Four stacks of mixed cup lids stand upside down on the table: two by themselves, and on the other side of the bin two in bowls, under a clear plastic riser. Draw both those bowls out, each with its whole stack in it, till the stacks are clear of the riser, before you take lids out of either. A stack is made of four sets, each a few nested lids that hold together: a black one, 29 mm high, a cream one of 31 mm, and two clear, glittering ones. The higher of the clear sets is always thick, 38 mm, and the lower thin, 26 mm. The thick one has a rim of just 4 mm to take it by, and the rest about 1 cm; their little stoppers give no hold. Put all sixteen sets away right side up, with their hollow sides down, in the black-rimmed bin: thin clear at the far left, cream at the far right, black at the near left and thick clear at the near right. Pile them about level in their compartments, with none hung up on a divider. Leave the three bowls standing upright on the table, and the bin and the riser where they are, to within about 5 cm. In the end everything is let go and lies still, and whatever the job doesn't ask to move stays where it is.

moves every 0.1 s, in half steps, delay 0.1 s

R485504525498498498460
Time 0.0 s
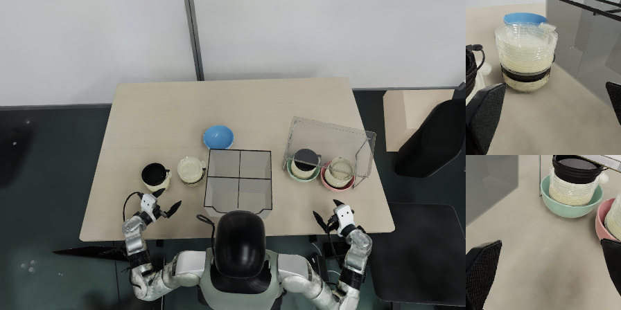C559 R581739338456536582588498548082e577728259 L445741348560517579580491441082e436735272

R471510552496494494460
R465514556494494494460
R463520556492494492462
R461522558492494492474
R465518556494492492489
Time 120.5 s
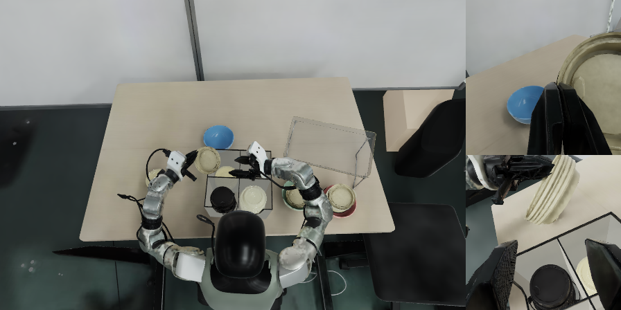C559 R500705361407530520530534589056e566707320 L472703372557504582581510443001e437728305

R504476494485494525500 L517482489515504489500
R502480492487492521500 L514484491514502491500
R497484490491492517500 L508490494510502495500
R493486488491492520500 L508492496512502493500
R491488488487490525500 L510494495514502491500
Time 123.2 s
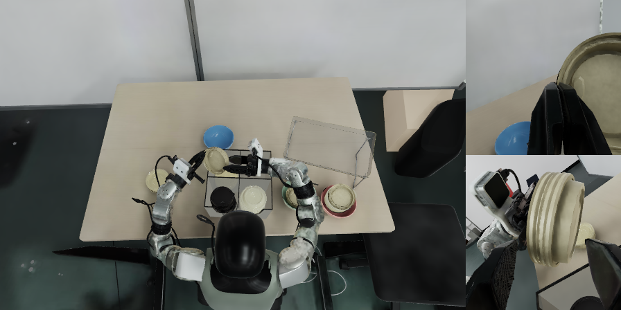C559 R494702361401505512513558581054e561714321 L478699369560480578580512442001e442736302

R498496504500502502460
R500496502500500502463
R498496500502500502465
R498496500502500502465
R498496500502500500465
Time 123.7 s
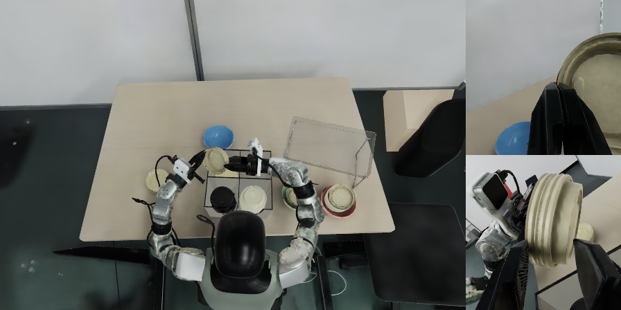C559 R494702362401505513513558581036e561714321 L478699369559480578580512442001e442736302

L500500500500502500518
L500500498498502500518
L489496485498500500513
L479490473
R516502505501500484490 L458504470490496503500
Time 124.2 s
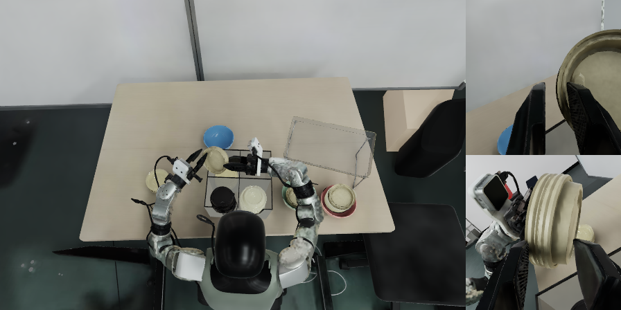C559 R494702361401504513513557581036e561712322 L477699368559481578581512442018e441736301

R533508512500504466490 L445520475482492505500
R551514517499506452490 L435540487476488507500
R561522519497506450490 L436546495476486507500
R547522516496506466490 L456528500484492505500
R547526518496508466490 L454532504484490505500
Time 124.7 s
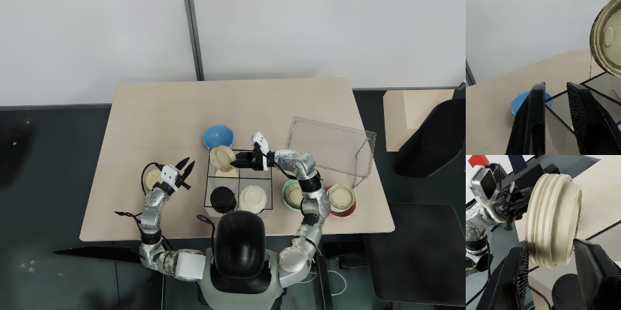C559 R501700363405527513525549583036e563701322 L465706364554495584584509447018e436734294

R551522515496506462490 L446542509480488505500
R547518518498508466490 L454536506484488505500
R547526520496508464490 L448536509484488505500
R551530521498508460490 L442542509480488507500
R545522522498508468490 L450534509484488507500
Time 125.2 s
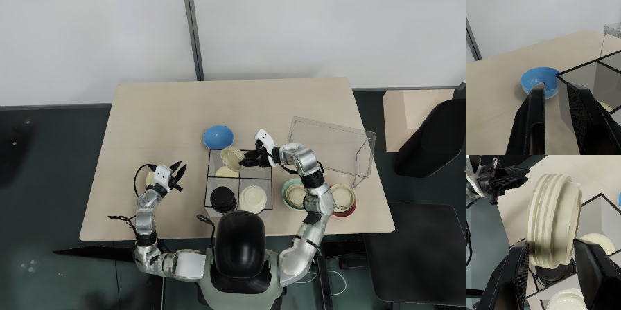C559 R508701364413548513536541584036e562691321 L457714366548509587587505451018e434732291

R545530522498508466490 L450534509484488507500
R547532524500508462490 L444542509480488507500
R539526522502508466490 L450538509484490507500
R539532524500508466490 L448538509484488507500
R537534524502506462490 L444544511480488507500
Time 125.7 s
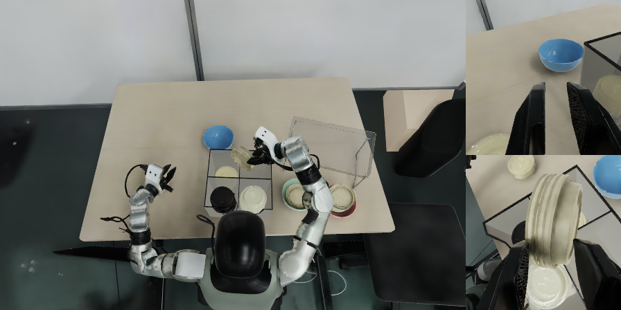C559 R515705367427567515545530584036e559684321 L447722368540523589591503458018e432729290

R533528522502506468490 L452536509482490507500
R533534524502506466490 L448536509482488507500
R533540524502506462490 L442540511482488507500
R527532523504506468490 L450530509486490507500
R529536524504506466490 L446534509484488507500
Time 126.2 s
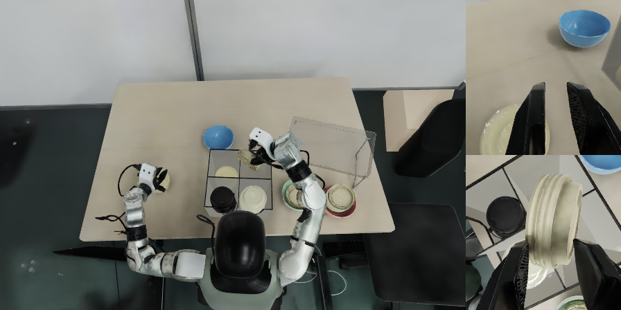C559 R519711370445582515550517585036e554682322 L436731370532537587594502465018e430726291

R525542525506504462490 L442540511480488507500
R523536521504504468490 L450530511484488507500
R523542525506504466490 L446538509482488507500
R521550527508502460490 L440542509480486507500
R519542523506502468490 L448530507484488507500
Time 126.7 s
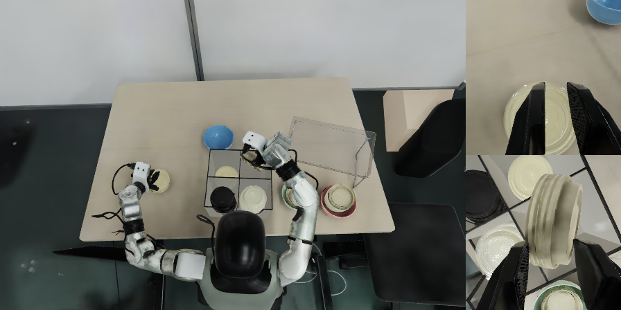C559 R520719372465592516550504587036e548683324 L427739373524549584596501472018e430723295

R523550523506502468490 L450534503482488507500
R521558525506500466490 L452532505482490507500
R517556521504498468490 L452528505484488507500
R515548515503496474490 L462526498484490507500
R515540513503498480490 L472520497488492505500
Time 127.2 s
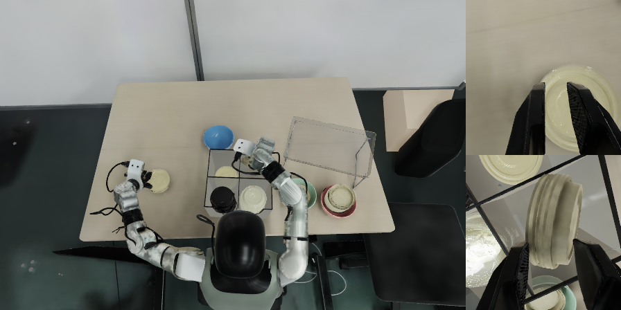C559 R520730375486598517545491589036e541687326 L418746375516560578598502479018e431719302

R515538511503498482490 L480512499490494505500
R515530511503498486490 L482508499492494504500
R515524511503500488490 L488506499494496502500
R515520511505500490490 L490506499496496500500
R515518509503500490490 L490506501496496500500
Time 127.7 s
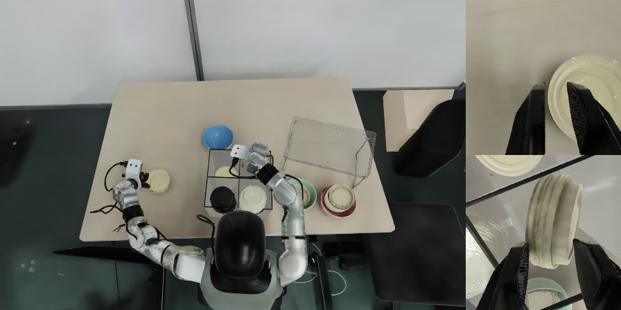C559 R520737376494598516540488591036e538691327 L415749375511566575598503483018e432718305

R515516509503500490490 L492504502
R515516509503502488490 L492504502496498502500
R515514509503502490490 L494502500
R515510509504502492490
R517504509504504496490
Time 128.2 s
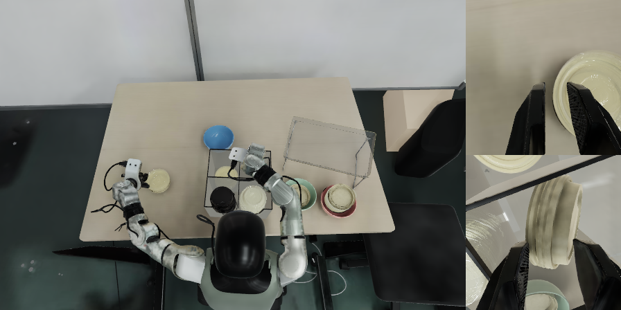C559 R520740376498599516537486592036e537692327 L414750375509568573599503485018e433717307

R516502507504504496490 L498496502
R516500507504504496490 L498496502
R514500507502506496490
R514500507502506496490
R514500507504504496490
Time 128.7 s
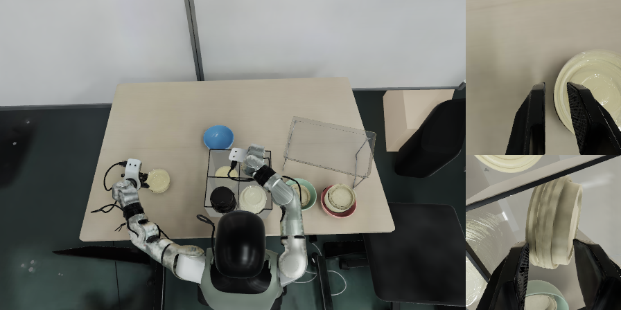C559 R520740376498599517537485592036e537693327 L413750375509568573599503484018e433717307

R512500505
R506500504
hold
hold
hold
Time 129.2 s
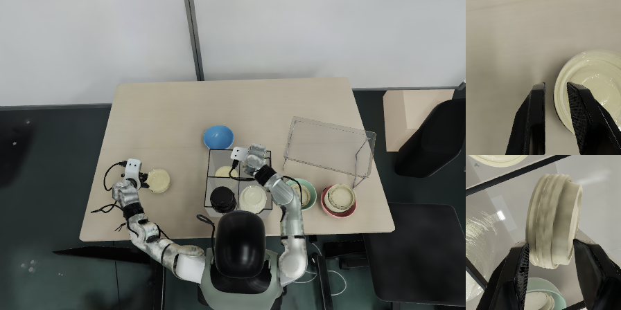C559 R522740377500598518538483591036e537693327 L413750375509568573599503484018e433717307

hold
R502530498 L502520502
R504560500 L502540504
R500550498 L502536502
R498528500 L500532500
R496520500 L500528500
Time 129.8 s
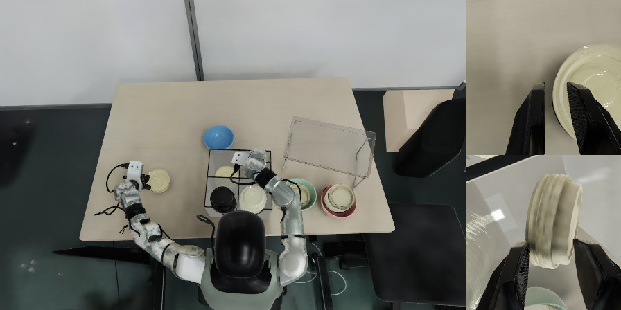C559 R523748377501598518537482591036e538697328 L414754375510567573599503484018e434719307

R496518498 L500526498498498500482
R496510500 L500514498500500500482
R498506502498500502514 L502506500500500500494
R500504506 L502506498
R500504506500498500509 L502502498
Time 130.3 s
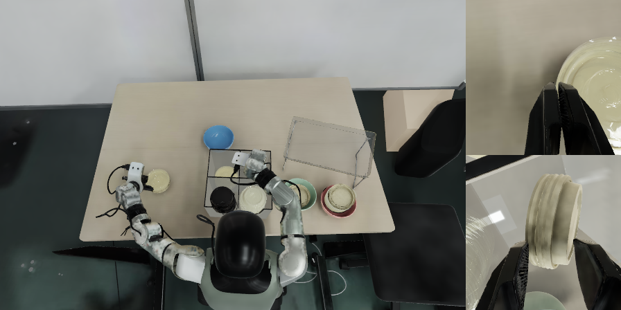C559 R523750378500598519538483591041e538698328 L414757375509567573599503484003e435719308

R500504500 L502498498
R500488496 L502482498
R500472492 L500466498
R488454499501504516500 L520444499510506495498
R478444505504508532500 L542434500522512491498
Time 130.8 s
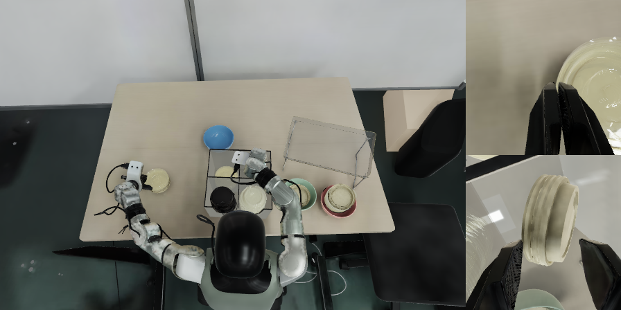C559 R523747378500598519537482591046e539697328 L413754375509568573599504485003e434719306

R464440506500510546500 L568422502531516486498
R456432504501508550500 L580412506537516484498
R452428499499508550500 L586408505537516484498
R454426492499506552500 L586410503537516486498
R455428482497504552500 L586416501537516486498
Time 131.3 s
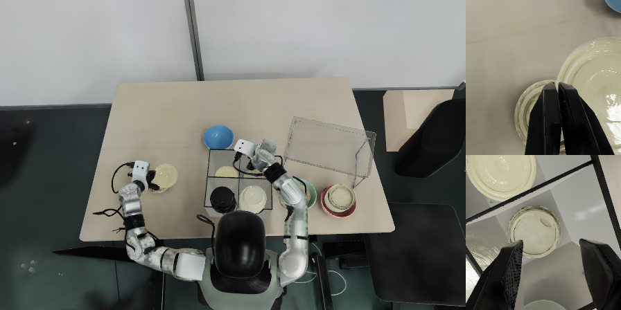C559 R518734379473594521548494588046e543692327 L427741374522552583597500474003e431723297

R457426476497502552500 L584420498535516486498
R454428468497500552500 L582422496535516486498
R458430464495500552500 L578424492533516486498
R460434460493498552500 L576430490533516486498
R462434456493496552500 L576432490533516488498
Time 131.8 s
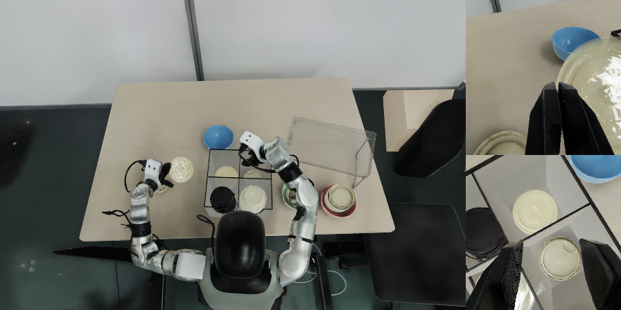C559 R512721376443579522551513585046e552690325 L445726373536527589593500463003e433728295

R466434456495496552500 L574434490531516488498
R468434454495494552500 L572432490533514488498
R468434454495494552504 L570434490533514488498
R472436453495494552500 L570438490533516488498
R476440457497492552505 L568442490533516488498
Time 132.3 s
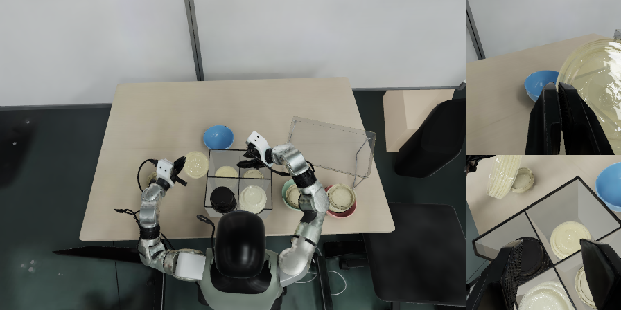C559 R507711369420556520544533583048e560695323 L460713372547503588588502453003e437734296

R480444461499492550500 L564452491529516488498
R484454471500494538500 L544466492520510493498
R487456475502494534500 L536472494518508495498
R487464479500494530500 L532476494518508495498
R487470479500492530500 L532478494518508495498
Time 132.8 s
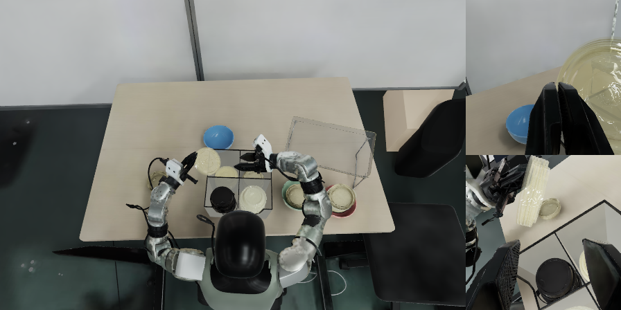C559 R504705364407533518532547582052e564703322 L470704371554484583584506446003e441737299

R489472481499494526500 L526482495514508495498
R491474482501494518500 L518488497510506497498
R493476484501494518500 L516490497510506497498
R493480486501494520500 L516494497510506495498
R493480486501494524500 L518492497512506495498
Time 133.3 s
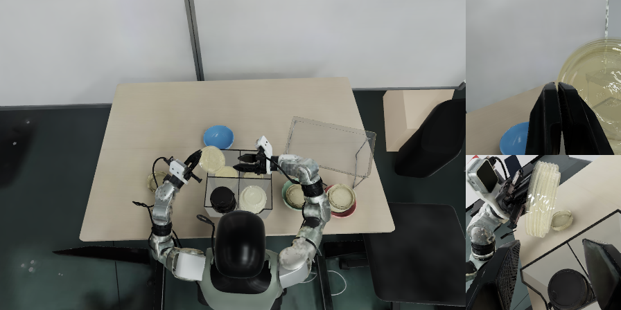C559 R503703362404521517526552582052e565708321 L474701370556475579582509444003e443738300

R491478484501494524500 L518492497512506495498
R493476486501494524500 L518490497512506495498
R493478486501494520500 L514494497508506496498
R495480488503494514500 L510496497504504498498
R495482488503494510500 L506500500
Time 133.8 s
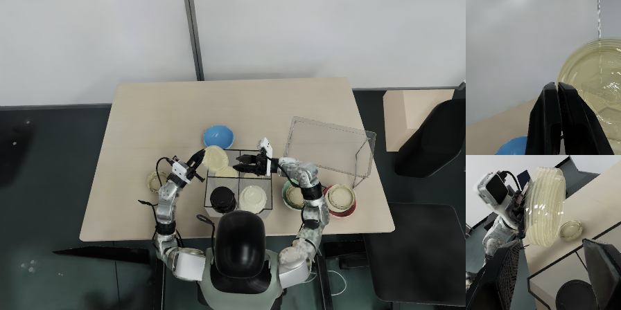C559 R502703362402510516518555581052e565712320 L477699370558467574581511442003e446740301

R497486488502496506500 L504500500
R497488490502496506500
R497488490502496506500
R500488492
R500492494
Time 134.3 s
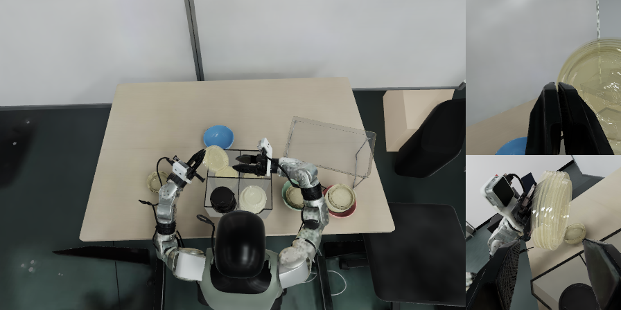C559 R501701361401507514516555582052e565713320 L477699370559467574580511441003e446740301

R500496496
hold
hold
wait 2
R476504507498500500500
R451508513496500502500
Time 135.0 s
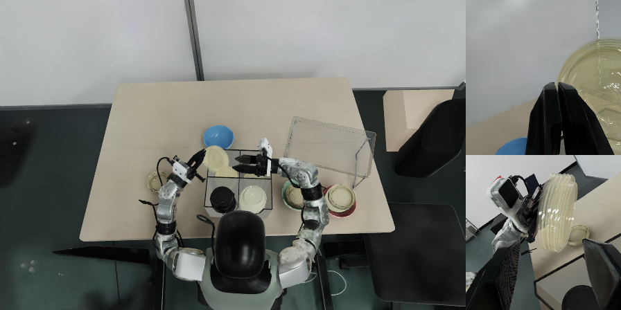C559 R501700360401506513514555583052e565713320 L477699370559467574580511441003e446740301

R453508513
R470506510
R488504509500504496493
R492504504500502496493
R496502504500502498460
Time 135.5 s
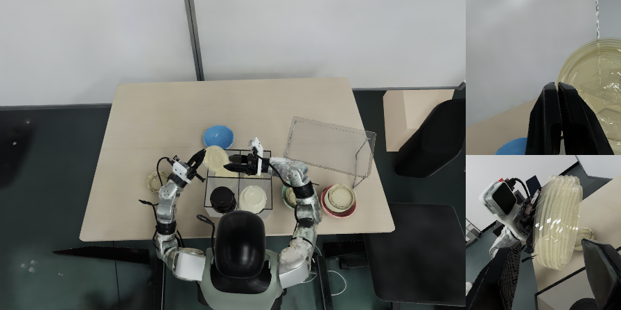C559 R494701362401505513514557581048e560714322 L477699370559467574580511441003e446740301

R496500500500500498460
R496500500502500498468
R496500498502498500471
R498500498500498500471
R498500498500498500471
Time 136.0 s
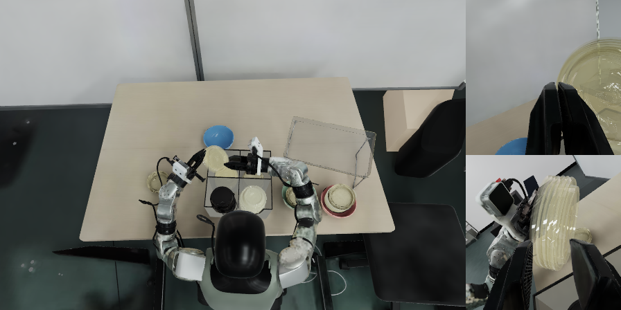C559 R494702362401505514515557581030e560714322 L477699370559467574580511441003e446740301

L500500500500500500516
L500500498500500500516
L489494485500500500512
L478490471
R502502504511498487490 L461506474488494505500
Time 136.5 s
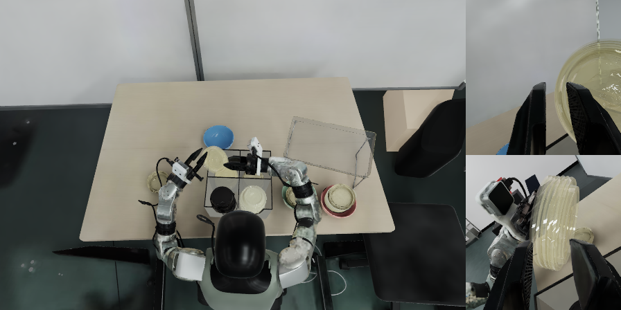C559 R493702362401505513513557581030e560713322 L477699368559467574580511442018e445740300

R506504508521496477490 L451518481478488507500
R511510511526494469490 L442538493472486507500
R515516515524496467490 L436548499470486508500
R515514513517498477490 L450536503480490505500
R517512515515498477490 L448538507480488505500
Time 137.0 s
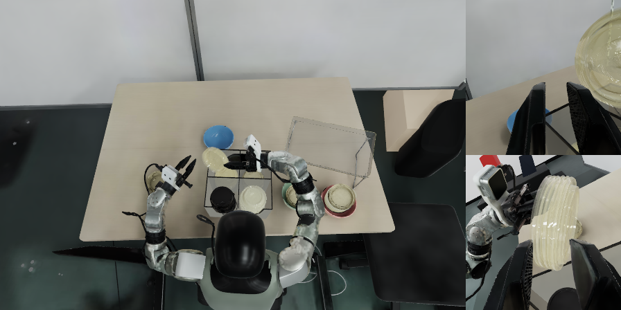C559 R494701362402520508516541590030e560706323 L466705366554483582584507446018e440738294

R517508515519498477490 L444544507478488505500
R517506517517500479490 L448542507480488505500
R519508519517500479490 L444544509480486507500
R521506521519498475490 L439548511478486509500
R519504521519498477490 L440544509478486509500
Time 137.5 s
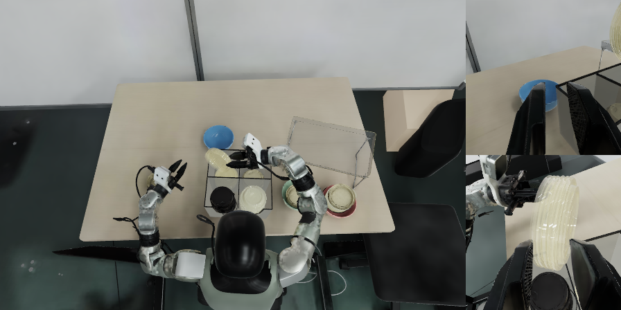C559 R496701363406534507517527595030e560700324 L457714367549497587587502451018e437736291

R519506523519498477490 L438546509478486507500
R519506523519498477490 L436552509476486507500
R519504523519500479490 L440546509480486507500
R517508525519500477490 L440548509478486509500
R515508527521500475490 L436552509476486509500
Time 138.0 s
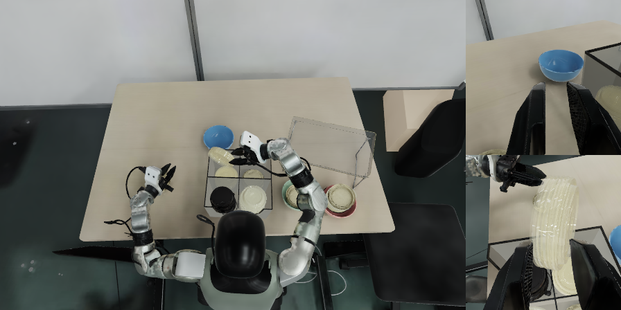C559 R498701366413548508515511598030e558693324 L446723369542514590591499458018e434733289

R511506525519500477490 L442546509480486509500
R507514526519498477490 L440546509480486509500
R505516528521498475490 L437548511479486511500
R505514526517500479490 L442540509480488509500
R503522526519500477490 L442546507478486509500
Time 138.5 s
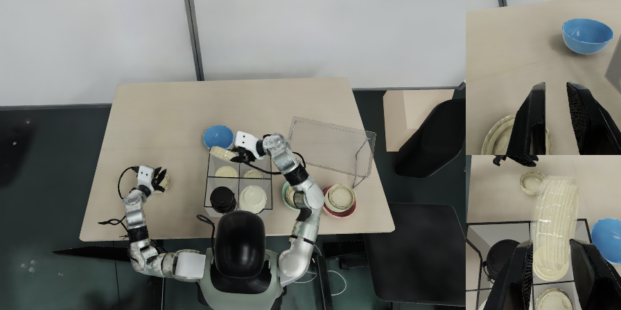C559 R498702369422561512511494599030e555689324 L435734371533530589594498466018e432729291

R501530526521498473490 L436550507477486511500
R501526522519498477490 L444538507481488511500
R501538524521498475490 L442544505476486509500
R499550524525498473490 L438550505475484511500
R495570522526496469490 L432554506471482514500
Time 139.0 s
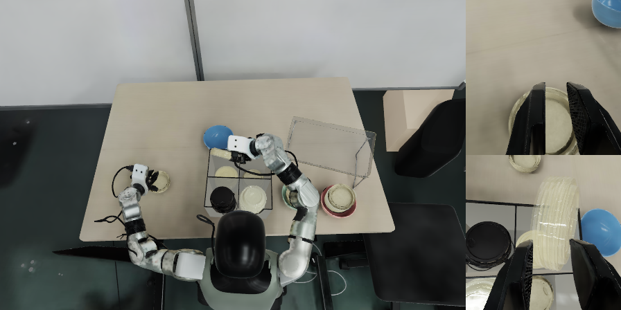C559 R497709372433572517505481598030e551689325 L425743374524546586597498474018e432725296

R499574520524498469490 L438552501471482514500
R501560518519500475490 L452540497477486511500
R505550514517500481490 L464528492480488509500
R507544514513502487490 L474518493486492507500
R509538512511502489490 L478510495488492507500
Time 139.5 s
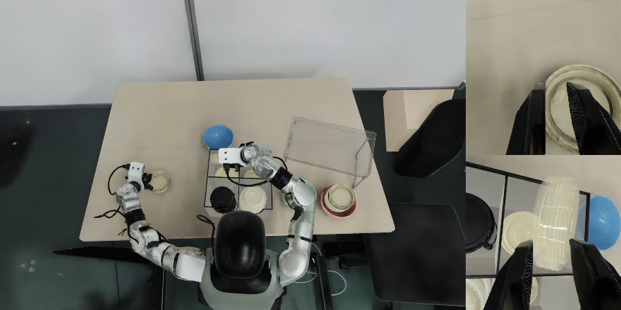C559 R495722374446580525495467594030e550693326 L417751375514560579598500482018e433722303

R509528514510502491490 L480508495490492507500
R505524510508502492490 L484506495492494506500
R505522510508502494490 L484504495494494504500
R505518510508502494490 L486502497494494504500
R509518512506502494490 L486502497494494504500
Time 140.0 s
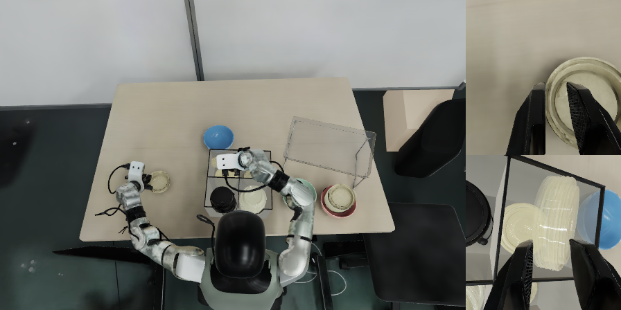C559 R495728374451582529492463593030e550695327 L416753375511565575599501485018e433721305

R507516512506504494490 L486502497494494504500
R507514510506504496490 L486502497496496504500
R507508510506504498490e502516502 L488500499
R509504510e504514500 L490498499
R507498512 L492496498
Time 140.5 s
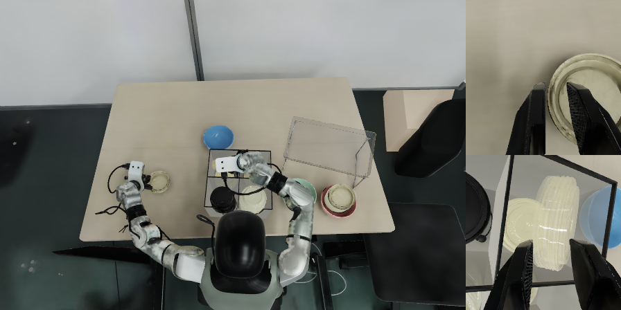C559 R495731374454584530490462592030e549697327 L415754375509568573599502487018e434720306

R505494510 L492496498
R505496510 L492496498
R504496508 L492496498
R504498508 L494496500
R504500506 L496498500
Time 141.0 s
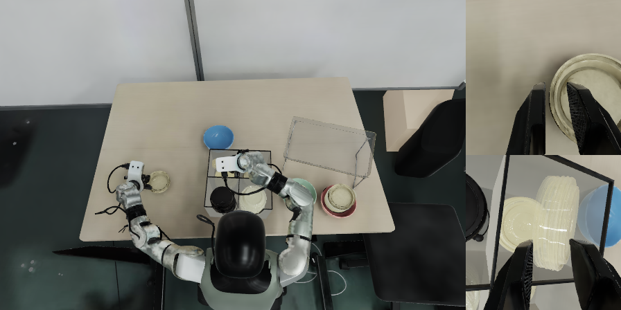C559 R496731375454583531491461591030e549698327 L415754375508568573599502487018e434720306

R504500504
hold
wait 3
R496528504496498500490 L498526500
R490554507494498498490 L496552500
R490556507494498498490 L498558500
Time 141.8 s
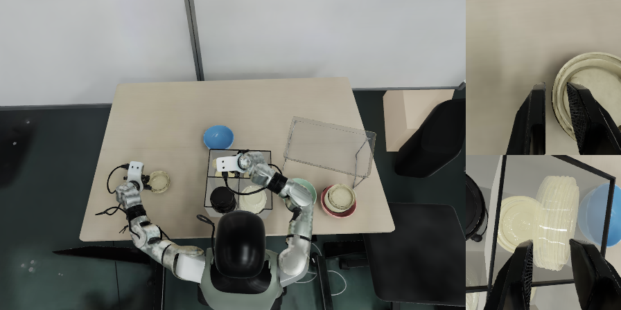C559 R496733376454583531491461592030e549699327 L414756375508567574599503487018e434720306

R492540506 L500548500
R498520506 L502526500498500500482
R496510504 L504516500498502500482
R498502504500498498514 L504514496496502500494
R496500504498498498505 L506514496
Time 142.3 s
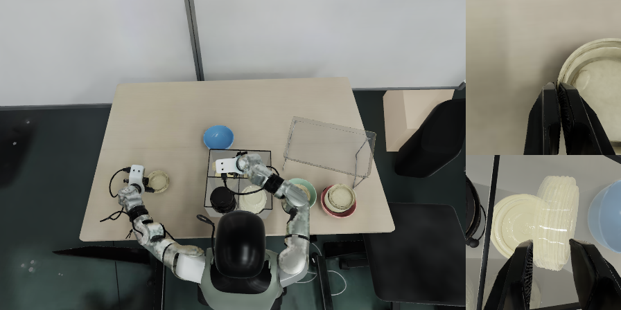C559 R495740377454584529491463593030e547702327 L413761376507566574599503488004e436722308

R498498502498498498509 L506510496
R496496500 L506504496
R504484494 L506488496
R511472489 L504470496
R511460483491502513500 L522448497512506495498
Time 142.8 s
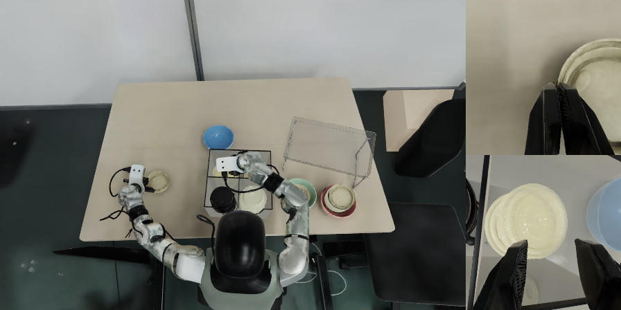C559 R496739378455584529491464593039e547702328 L413761375506568573599504488003e435722307

R501454480479506525500 L542432500526514491498
R495452478474506533500 L562424505533518486498
R495456478474506533500 L569412512537516486498
R497462482479506527500 L561426509531512488498
R497464478477506525500 L562430507529512488498
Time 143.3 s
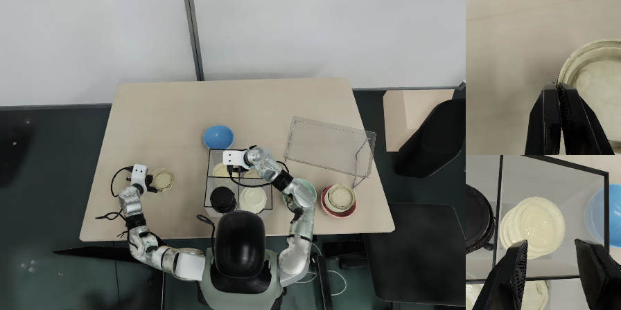C559 R498729375442579522501474597039e552699327 L422750374516556581598502479003e432724298

R497462476477506527500 L564432503527514489498
R497464476477506525500 L560438499525512489498
R497464474477504527500 L560436499527512489498
R497462472477504527500 L562436497527512489498
R497462474479504527500 L558440497526512491498
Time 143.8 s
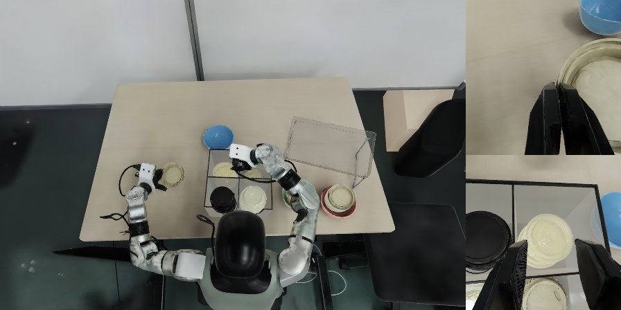C559 R499722373430569515511489599039e555699326 L434738374527540588596500471003e432728294

R497460472479504527500 L558440495526512491498
R496460470478504529500 L560438493527514489498
R499462472479504525500 L556444493523512489498
R499462472479502527506 L556444493525512489498
R499460472478504529506 L560442493525514489498
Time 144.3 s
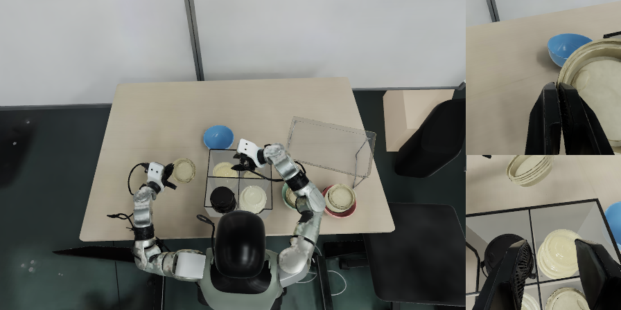C559 R500715369418557511517506598040e559700324 L447727373537522590593501462003e434732293

R499464474479504527500 L554444491526512491498
R499462474479502527507 L554440491528512491498
R501462474478502529506 L558440491527514489498
R501468476479502527500 L552446491524512491498
R499468474479502527506e506524498 L554448491526514491498
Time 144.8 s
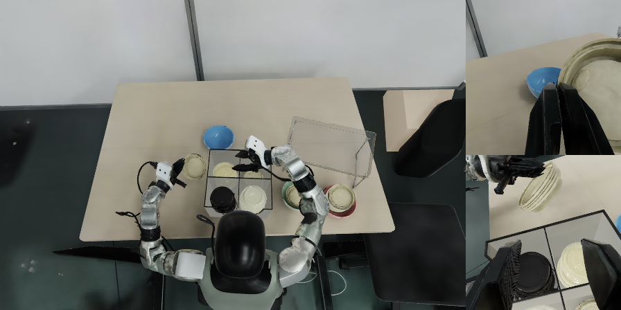C559 R501708366409541510521523595049e562702323 L458716372545503589589503455003e437735294

R497468474479504529506 L560446491528516491498
R497470478483502527500 L552454491524514491498
R495474480483500525505 L546460492522512493498
R493478482485500523505 L540466492520510493498
R493482480485500523500 L538466492520510493498
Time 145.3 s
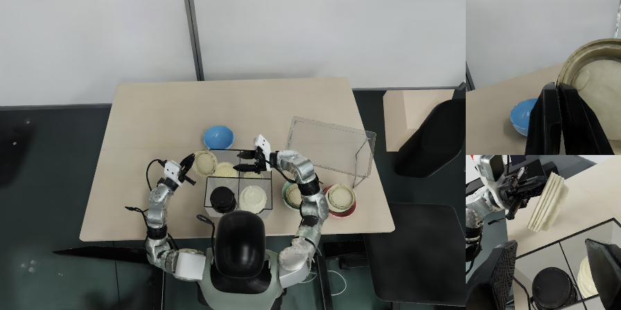C559 R502703364404525511521539590057e563707322 L469706370553485584585506447003e441737297

R493484482487498519500 L532472494516508493498
R491486482489496517500 L528478495514508495498
R489490485489496515500 L524482495514508495498
R491494486489498515500 L520484495512508495498
R491494486491496515500 L518486497512506495498
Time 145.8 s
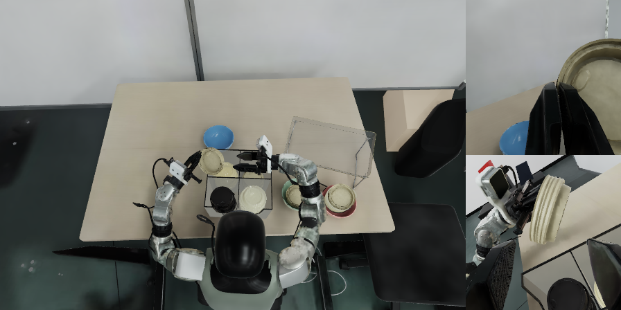C559 R502701363402514513518549585059e563711321 L474701370556474579582509444003e444739300

R491494486493496512500 L516488497510506495498
R489494487493496512500 L516490497510506495498
R489494485495496510500 L514490497508506496498
R491494484496494508500 L510494497506504498498
R491496484498494504500 L506498498
